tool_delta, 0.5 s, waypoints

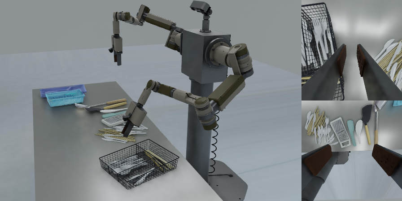R -220 496 2114, 1 100 1, -31 -1 95, 84. L -138 762 1574, -46 87 -15, -41 -6 91, 21. Camera 878, 0 34 94, 100 0 0

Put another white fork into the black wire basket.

R500500500500500500500 L414686474488493534501
